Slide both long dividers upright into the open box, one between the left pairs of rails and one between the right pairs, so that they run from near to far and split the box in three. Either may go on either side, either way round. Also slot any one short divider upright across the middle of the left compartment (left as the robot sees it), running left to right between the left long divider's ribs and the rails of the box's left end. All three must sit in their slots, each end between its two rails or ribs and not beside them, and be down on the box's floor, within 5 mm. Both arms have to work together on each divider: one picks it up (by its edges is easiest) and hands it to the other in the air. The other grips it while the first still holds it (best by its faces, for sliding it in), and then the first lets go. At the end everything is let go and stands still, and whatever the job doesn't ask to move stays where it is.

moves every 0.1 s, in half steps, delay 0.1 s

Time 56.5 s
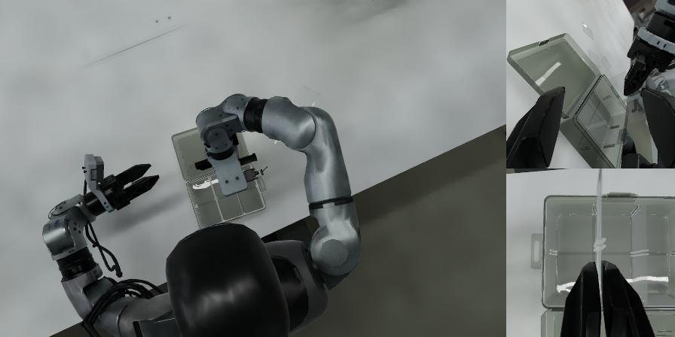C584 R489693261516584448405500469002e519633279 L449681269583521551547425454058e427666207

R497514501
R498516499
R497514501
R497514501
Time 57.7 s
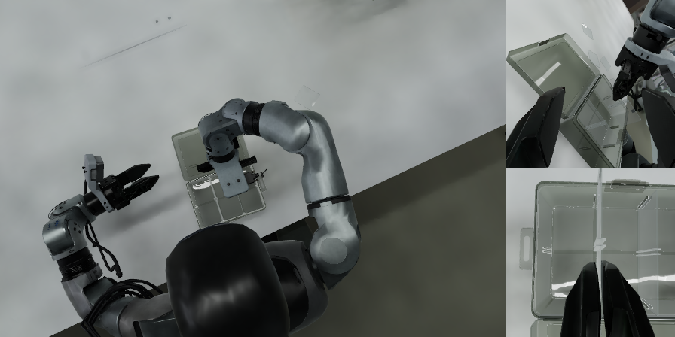C584 R489699261516585449405499468002e518636278 L449681269583521551547425454058e427666207

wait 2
R500504500
R500506500
R500508500
R500508500
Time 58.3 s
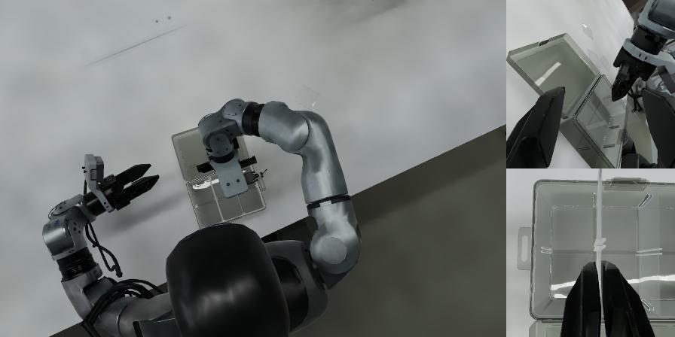C584 R489700261516585449405499468002e517637278 L449681269583521551547425454058e427666207

R500506500
R500506500
R500504500
hold
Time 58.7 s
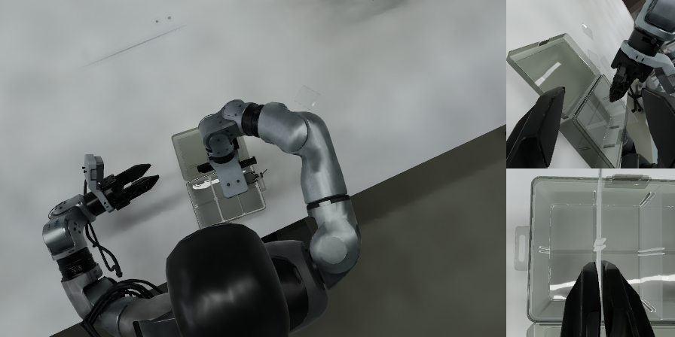C584 R489701261516585449405499468002e517638278 L449681269583521551547425454058e427666207

hold
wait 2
R500506500
R499510502500502500499
R499514502
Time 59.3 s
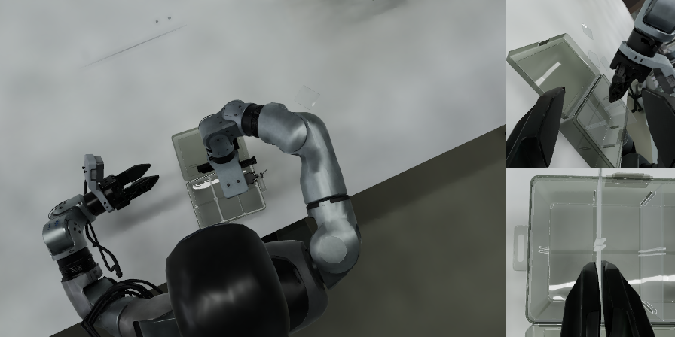C584 R489702261516585449405499468002e517638278 L449681269583521551547425454058e427666207

R499514502
R499512502
R499512502
R501512503
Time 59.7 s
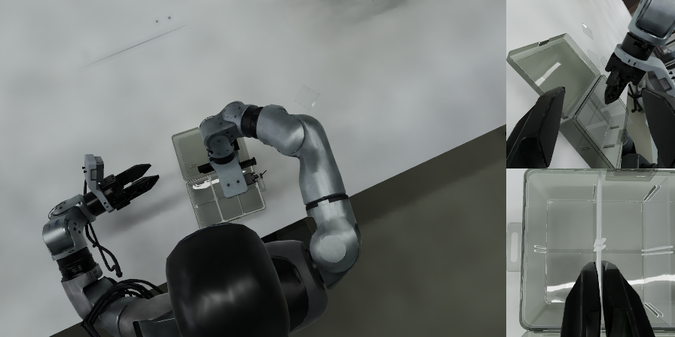C584 R488704261516585449405499469002e516641277 L449681269583521551547425454058e427666207

R499514502
R498514504
R499510502
R500508504
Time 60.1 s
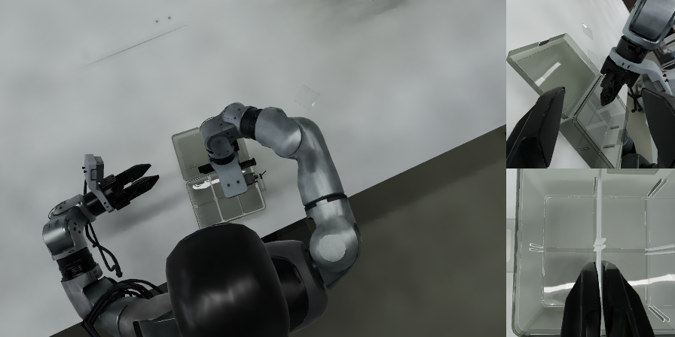C584 R488707261516585449405499469002e516643277 L449681269583521551547425454058e427666207

R501508503
R499506502
hold
hold
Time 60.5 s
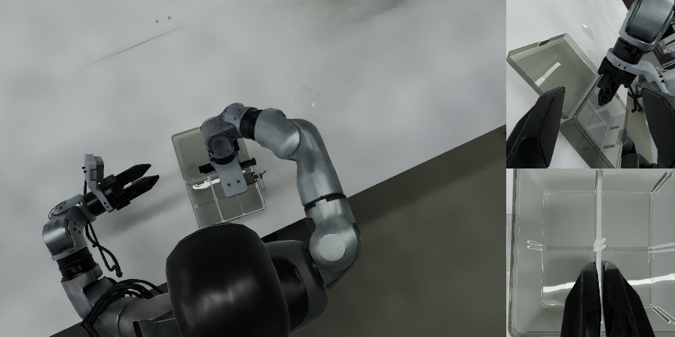C584 R488708261516585449405499469002e515644276 L449681269583521551547425454058e427666207

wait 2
R500500500499500497514
R500500500499500497511
R500498500498500499508
hold
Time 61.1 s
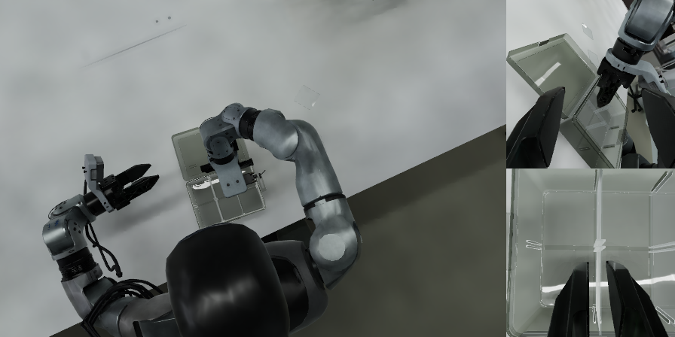C584 R488708262517585449405500469011e515644276 L449681269583521551547425454058e427666207

hold
hold
R498474506
R497448512
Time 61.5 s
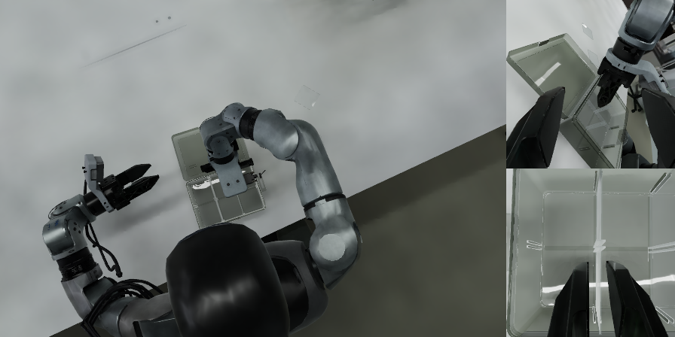C584 R488708262517584449405500469011e516643277 L449681269583521551547425454058e427666207

R518444523504500506500
R542456529507498509500
R563468536510496513500
R547480522508492508500
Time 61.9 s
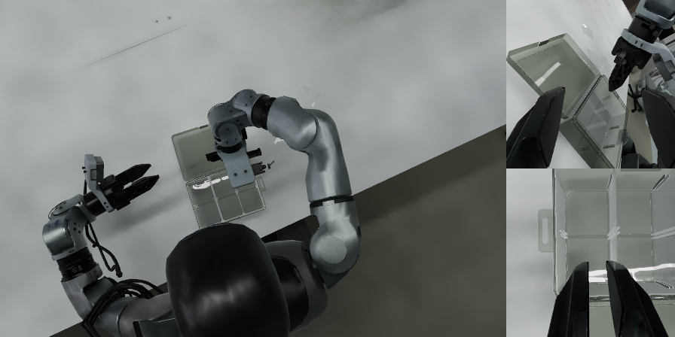C584 R493699267513586451404498472011e522636279 L449681269583521551547425454058e427666207

R550486521509494508540
R557486525513496510540
R572482535519498511540
R548486521514494508524
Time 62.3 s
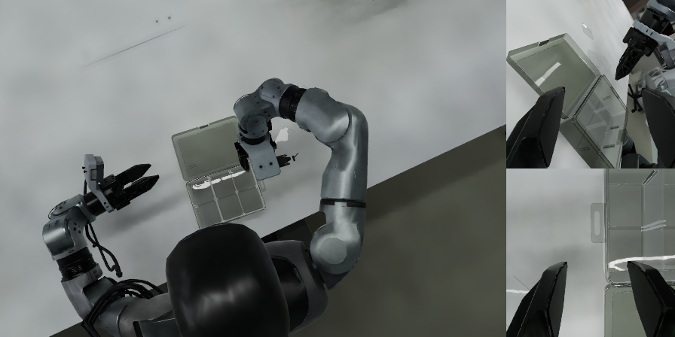C584 R504697272508590456404495472050e533631280 L449681269583521551547425454058e427666207

R547500518515494506512e555498489
R556510522517496505500e561504485
R570512530523498508500
R545508522519496506500
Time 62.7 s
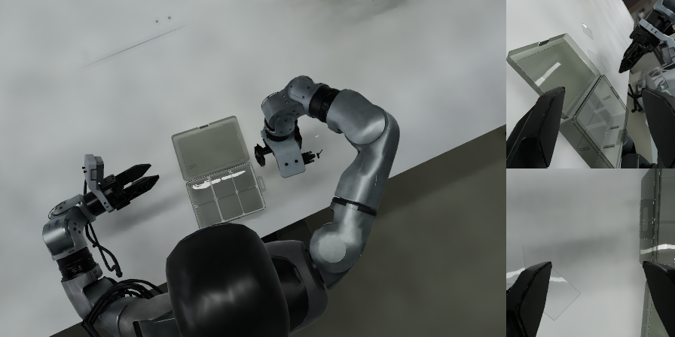C584 R515697276505593464404494472067e544630277 L449681269583521551547425454058e427666207

R547516518518496503500
R554526517519496502500
R568532523522498499500
R549524519518496499500
